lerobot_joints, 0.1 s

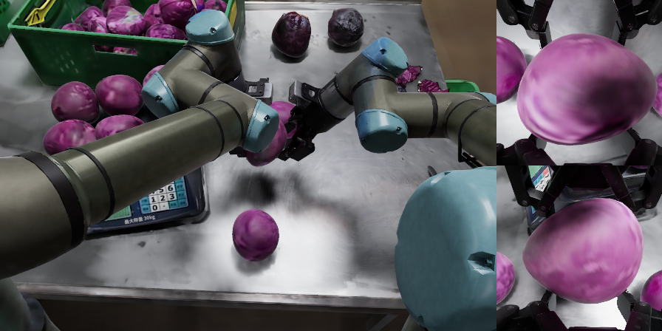R joints 91 -75 110 -126 -57 95, 531 -13 147, 2 55 -83, 100 -4 -1, 70. L joints 57 -75 104 -123 -98 -119, 533 77 150, -1 -16 -99, -100 5 0, 81. Camera -6 15 859, 55 6 -83, 6 -100 -3
{"right_j1.pos": 91.1, "right_j2.pos": -75.2, "right_j3.pos": 109.5, "right_j4.pos": -126.3, "right_j5.pos": -56.7, "right_j6.pos": 94.7, "right_grip.pos": 80, "left_j1.pos": 57.4, "left_j2.pos": -75.3, "left_j3.pos": 103.6, "left_j4.pos": -123.3, "left_j5.pos": -98.4, "left_j6.pos": -119.3, "left_grip.pos": 92}

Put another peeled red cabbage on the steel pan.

{"right_j1.pos": 92.9, "right_j2.pos": -74.3, "right_j3.pos": 107.3, "right_j4.pos": -125.3, "right_j5.pos": -56.2, "right_j6.pos": 94.4, "right_grip.pos": 79, "left_j1.pos": 58.4, "left_j2.pos": -76.9, "left_j3.pos": 104.4, "left_j4.pos": -123.5, "left_j5.pos": -98.3, "left_j6.pos": -120.2, "left_grip.pos": 91}
